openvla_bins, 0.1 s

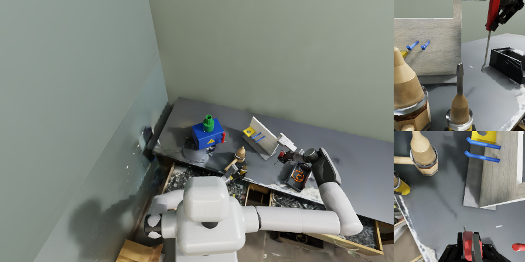R 514 160 1263, -23 13 96, 73 -63 26, 18. L 305 267 1373, 80 -27 54, 55 69 -48, 35. Camera 1340, -2 -56 -83

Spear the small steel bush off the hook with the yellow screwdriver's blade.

128 128 129 125 127 135 0 128 128 128 128 128 128 0
